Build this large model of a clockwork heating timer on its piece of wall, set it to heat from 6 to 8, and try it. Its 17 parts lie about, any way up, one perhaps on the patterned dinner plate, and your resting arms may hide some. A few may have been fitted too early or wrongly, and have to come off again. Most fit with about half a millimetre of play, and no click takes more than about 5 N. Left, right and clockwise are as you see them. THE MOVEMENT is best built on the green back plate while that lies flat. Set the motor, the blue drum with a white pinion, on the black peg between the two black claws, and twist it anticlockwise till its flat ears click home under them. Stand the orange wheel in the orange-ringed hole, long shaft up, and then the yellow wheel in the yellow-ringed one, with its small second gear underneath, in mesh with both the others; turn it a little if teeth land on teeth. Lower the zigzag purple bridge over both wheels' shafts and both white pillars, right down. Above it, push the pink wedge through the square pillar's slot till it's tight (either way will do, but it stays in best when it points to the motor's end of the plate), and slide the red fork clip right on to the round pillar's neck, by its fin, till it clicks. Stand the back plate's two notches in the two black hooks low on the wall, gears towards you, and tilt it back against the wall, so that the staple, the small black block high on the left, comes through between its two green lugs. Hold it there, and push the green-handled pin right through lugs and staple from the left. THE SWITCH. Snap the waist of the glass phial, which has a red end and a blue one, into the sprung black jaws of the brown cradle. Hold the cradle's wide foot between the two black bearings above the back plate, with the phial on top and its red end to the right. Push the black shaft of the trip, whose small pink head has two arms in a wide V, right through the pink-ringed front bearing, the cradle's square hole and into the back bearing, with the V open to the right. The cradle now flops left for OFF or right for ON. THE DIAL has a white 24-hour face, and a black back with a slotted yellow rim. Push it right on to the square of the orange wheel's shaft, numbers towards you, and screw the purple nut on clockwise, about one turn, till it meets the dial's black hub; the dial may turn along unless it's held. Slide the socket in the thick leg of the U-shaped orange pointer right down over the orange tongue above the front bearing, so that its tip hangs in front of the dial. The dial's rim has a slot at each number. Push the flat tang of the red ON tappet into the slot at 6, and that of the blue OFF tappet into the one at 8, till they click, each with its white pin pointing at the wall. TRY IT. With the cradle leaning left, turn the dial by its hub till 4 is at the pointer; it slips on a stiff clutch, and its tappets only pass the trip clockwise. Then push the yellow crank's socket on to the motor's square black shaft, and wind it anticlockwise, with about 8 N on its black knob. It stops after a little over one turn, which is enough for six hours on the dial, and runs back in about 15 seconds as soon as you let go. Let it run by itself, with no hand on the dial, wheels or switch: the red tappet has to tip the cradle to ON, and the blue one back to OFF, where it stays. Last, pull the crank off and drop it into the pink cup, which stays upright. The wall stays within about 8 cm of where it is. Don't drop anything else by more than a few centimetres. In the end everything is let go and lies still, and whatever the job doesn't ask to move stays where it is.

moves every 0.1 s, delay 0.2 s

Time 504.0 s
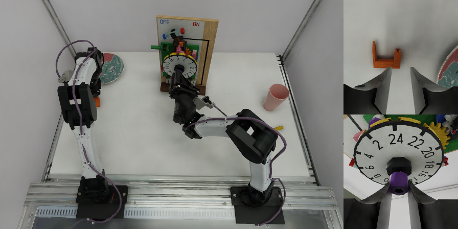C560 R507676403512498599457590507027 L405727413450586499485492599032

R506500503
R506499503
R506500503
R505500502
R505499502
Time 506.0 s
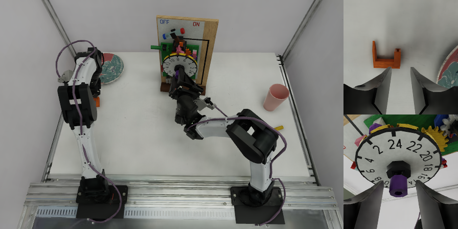C560 R509677402512498599456590507056 L405727413450586499485492599032

hold
hold
R500501501497501480500
R499502501495501459500
R499502501492502441500
R499503501491502431500
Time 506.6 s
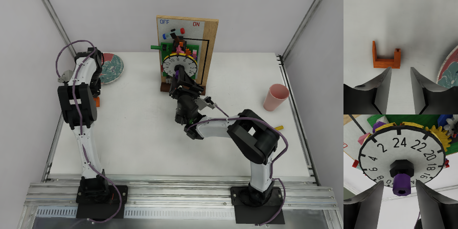C560 R509676402512497599462592508056 L405727413450586499485492599032

R498505502489502426500
R497506504489502423500
R496505504489502422500
R497504503489502422500
R498504501489503421500
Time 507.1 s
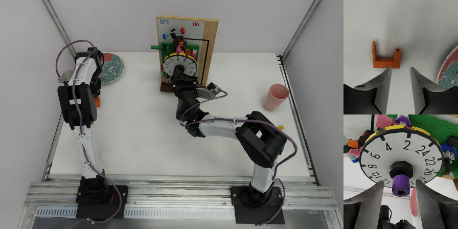C560 R509676402512497599545589497056 L405727413450586499485492599032

R499504501488503421500
R499507502488503421500
R499511503487504420500
R499517504487504419500
R499521504486504417500
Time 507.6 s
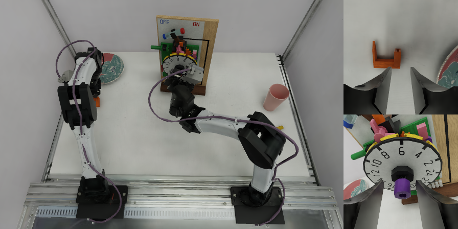C560 R509672401512496599594532490056 L405727413450586499485492599032

R499519503486504418500
R499514503487504419500
R498510503488503420500
R498508503488503421500
R497506503489503422500
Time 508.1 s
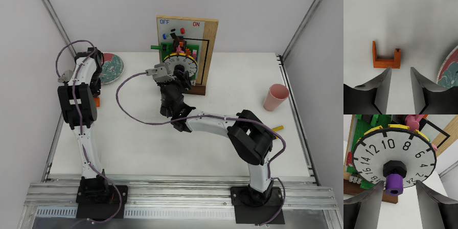C560 R510675402514498599581442488056 L405727413450586499485492599032

R496503504490503424500
R495501504491503425488
R495501503491502425488
R495502503494502446491
R495506502496501466500
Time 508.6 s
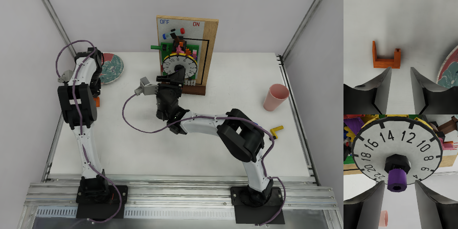C560 R510675402515499599501400499049 L405727413450586499485492599032

R495510503498501483500
R496511503499500491500
R496511503499500496500
R497512503
R497511503
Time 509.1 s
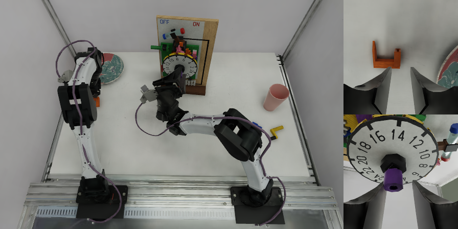C560 R510673402515497599464407503044 L405727413450586499485492599032

R498508502
R498505502
R499502501
hold
hold
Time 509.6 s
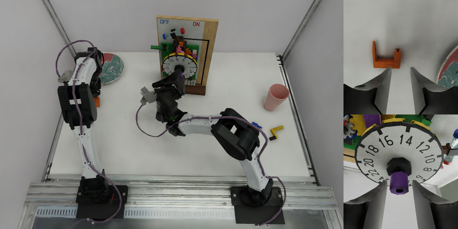C560 R509676402515498599463407504044 L405727413450586499485492599032

hold
R499500502500500501460
R499500503500500501460
R499499503500500500469
R499500503500500500474
R499500502500500500474
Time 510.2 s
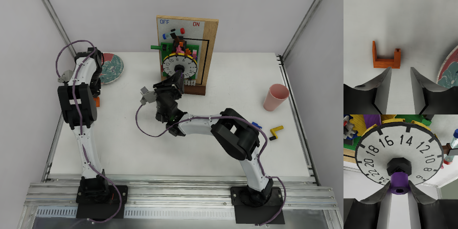C560 R509676402515498599464407503026 L405727413450586499485492599032

R499500502500500500474
R499500502
R499500502
hold
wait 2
R499500501501499507490
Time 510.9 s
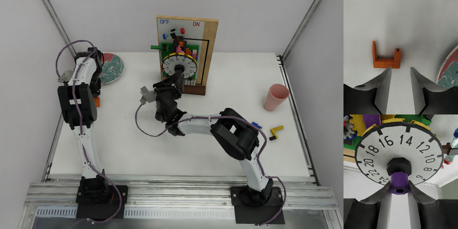C560 R509676402516498599464407504026 L405727413450586499485492599032

R499500502502499515490
R499500502503498522490
R499500502503498525490
R498500502503498527490
R498500501503497528490
R498500501503497528490
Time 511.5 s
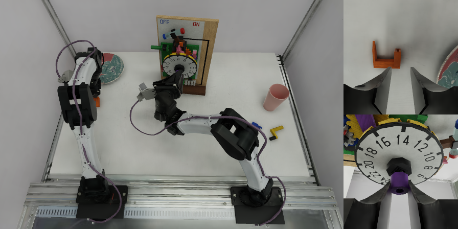C560 R509676402517497599482402500026 L405727413450586499485492599032

R498500501503496528490
R498500501503496527490
R498499501502496527490
R498499503502495527490
R499499505502495527490
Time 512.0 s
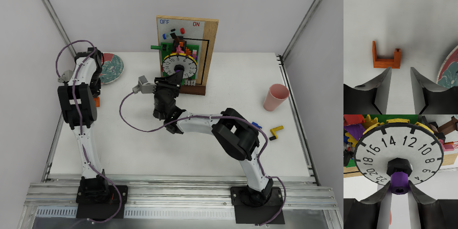C560 R509677402518497598517402494026 L405727413450586499485492599032

R499498505503495528490
R499498507503495528490
R498498507503495529490
R498498507503495529490
R498498506503494530490
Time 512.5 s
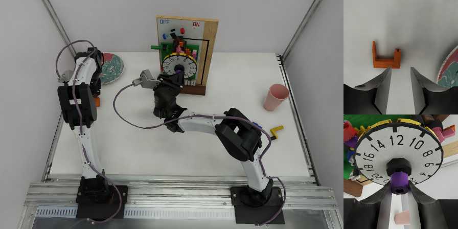C560 R509677403518498598549414489026 L405727413450586499485492599032

R498498506504494530490
R498498506504494530490
R499498505504494530490
R499498505504493530490
R500498504504493530490
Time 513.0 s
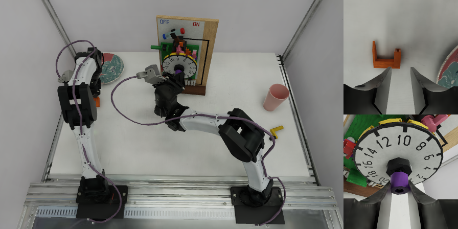C560 R509677403519499598572432485026 L405727413450586499485492599032

R500498504504493529490
R500498504504493529490
R500498504504493529490
R500497503505493530490
R500497503505493530490
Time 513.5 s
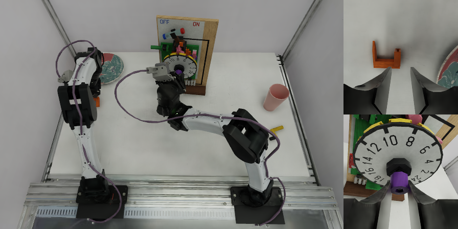C560 R509677403519499598590461482026 L405727413450586499485492599032

R500497503505493531490
R500497502505494531490
R500497502505494531490
R500497502505494530490
R501497501505494530490
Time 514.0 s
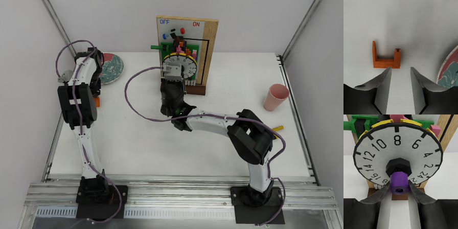C560 R508677403517500598598494483026 L405727413450586499485492599032

R501497501503494522490
R501497501502495514490
R501497500501495507490
R501498499501495503490
R500500500500500500490
